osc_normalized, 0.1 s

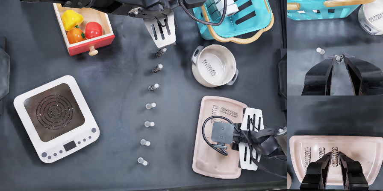R -168 -210 19, 1 -1 -100, -98 18 -1, 14. L 125 -9 93, 15 -58 -80, -97 -26 1, 13. Camera -120 202 715, 10 -22 -97, -3 -97 22

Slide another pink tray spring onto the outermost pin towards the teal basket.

[0.000, 0.000, 0.000, 0.000, 0.000, 0.000, 1.00, -0.003, 0.000, -0.041, 0.000, 0.000, 0.000, 1.00]
